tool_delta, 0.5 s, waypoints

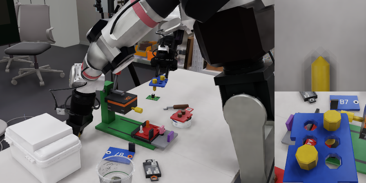R 108 394 1113, -22 58 -79, -96 0 27, 30. L -235 572 924, -23 97 9, 39 0 92, 17. Camera 590, 0 39 92, 100 0 0

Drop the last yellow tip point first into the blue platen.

R500499500500500500488 L502501495499500499490
